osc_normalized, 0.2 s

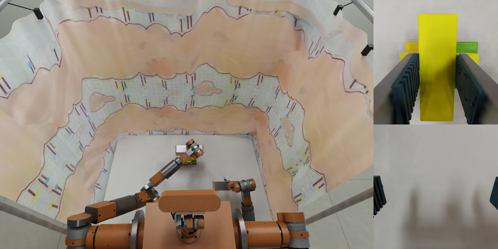R 326 -224 87, 38 0 -93, 0 -100 0, 87. L 522 -23 82, 26 0 -96, -1 -100 0, 28. Camera -118 19 1336, 57 -2 -82, -2 -100 1

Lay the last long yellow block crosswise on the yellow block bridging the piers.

[0.000, 0.000, 0.000, 0.000, 0.000, 0.000, -1.00, -0.007, -0.001, -0.025, 0.002, 0.002, 0.014, 1.00]
